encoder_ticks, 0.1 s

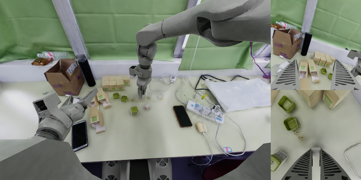R joints 27 -4 -125 -64 106 -63 6, 370 -28 37, 0 0 -100, 82 -57 -1, 24. L joints 140 -18 -10 -167 -17 31 -11, 219 264 221, 93 1 -36, 13 -95 30, 119. Base. Head 0 48. Camera -114 25 619, 67 -1 -74, 0 -100 1
2350,2001,629,1325,3257,1331,2121,24,3644,1847,1938,146,1860,2398,1922,119,0,0,2048,2048,2591

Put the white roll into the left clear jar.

2350,2001,629,1325,3257,1331,2121,18,3644,1847,1938,146,1860,2398,1922,119,0,0,2048,2048,2591
